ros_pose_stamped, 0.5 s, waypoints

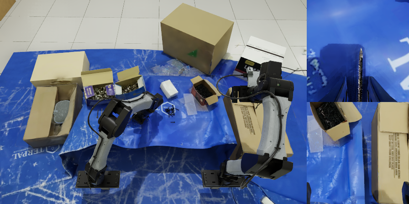R 282 -360 304, 48 -1 -88, -3 -100 -1, 98. L 330 144 5, 12 49 -87, 91 -40 -10, 23. Camera -185 32 988, 54 0 -84, 0 -100 -1
right_pose: {position: {x: 0.2818, y: -0.3601, z: 0.3036}, orientation: {x: -0.969, y: 0.013, z: -0.248, w: 0.001}}
right_gripper: {position: 0.0982}
left_pose: {position: {x: 0.3300, y: 0.1439, z: 0.0054}, orientation: {x: -0.815, y: -0.518, z: -0.188, w: 0.179}}
left_gripper: {position: 0.0231}

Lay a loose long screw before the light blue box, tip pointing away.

right_pose: {position: {x: 0.2819, y: -0.3600, z: 0.3038}, orientation: {x: -0.968, y: 0.013, z: -0.249, w: 0.001}}
left_pose: {position: {x: 0.3304, y: 0.1448, z: 0.0051}, orientation: {x: -0.815, y: -0.517, z: -0.192, w: 0.181}}
left_gripper: {position: 0.0164}
